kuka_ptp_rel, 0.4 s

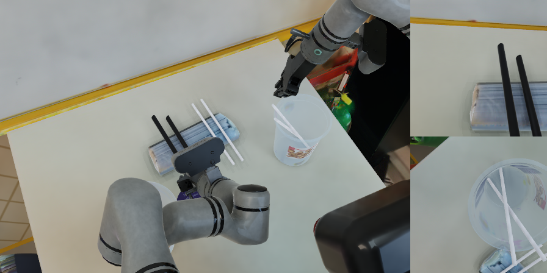R joints 68 83 -95 -64 -114 -98 -22, 464 -144 237, 23 23 -95, -82 57 -6, 15. L joints -73 -102 163 87 154 77 64, 440 76 75, 67 7 -74, 10 -99 0, 11. Camera 7 233 973, 48 -22 -85, -41 -91 0

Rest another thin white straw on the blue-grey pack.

R: PTP_REL {A1 -4.66, A2 2.08, A3 -1.36, A4 -1.57, A5 -1.63, A6 3.74, A7 -1.97}
R: GRIP(15.4)
L: PTP_REL {A1 4.32, A2 -3.47, A3 -1.53, A4 -4.20, A5 4.53, A6 -1.13, A7 2.83}
L: GRIP(6.7)
